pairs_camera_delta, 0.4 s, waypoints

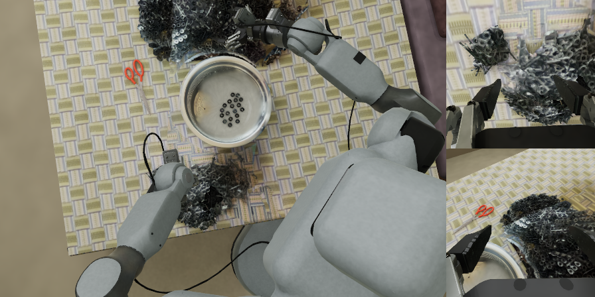R -9 -378 1295, -75 -28 60, 45 -88 14, 100. L -141 117 1390, -4 14 99, 99 -14 6, 71. Camera 1482, 1 -15 -99

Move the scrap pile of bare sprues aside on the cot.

R: position x=+0 y=+0 z=+0 | L: position x=+56 y=+37 z=+13 rotation rx=-0.9 ry=+3.4 rz=+14.7 grip=-1
